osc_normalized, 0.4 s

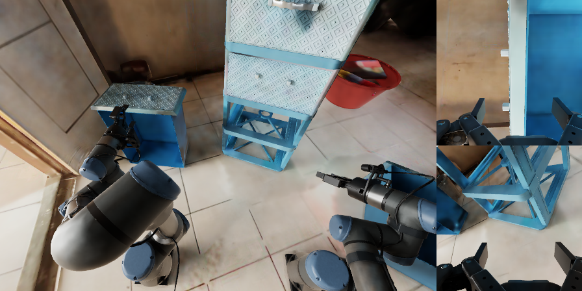R 315 -374 324, 71 43 -56, 17 -88 -45, 87. L 528 459 436, 100 -6 -5, -5 1 -100, 88. Camera -58 47 973, 62 2 -79, 4 -100 0

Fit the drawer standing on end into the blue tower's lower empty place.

[0.000, 0.000, 0.000, 0.000, 0.000, 0.000, -0.99, 0.288, -0.018, -0.015, -0.015, 0.002, 0.001, -0.41]
